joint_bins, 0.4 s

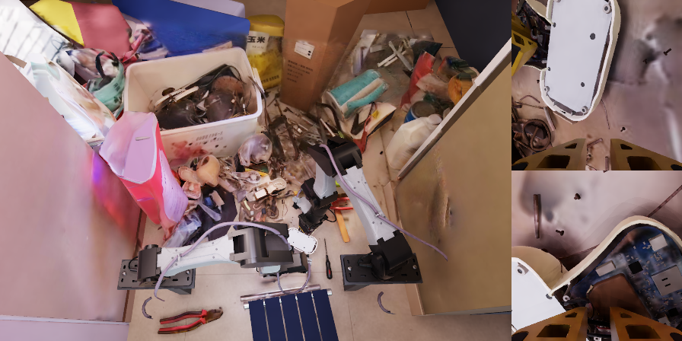R joints 24 167 62 11 -15 -8, 216 -163 54, -17 22 -96, 50 -82 -27, 12. L joints -85 163 68 28 -25 26, 110 -77 101, 46 -31 -83, -83 19 -53, 12. Camera -145 20 1258, 46 1 -89, -2 -100 -2

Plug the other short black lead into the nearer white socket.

127 123 125 126 127 127 21 128 128 128 128 128 128 34
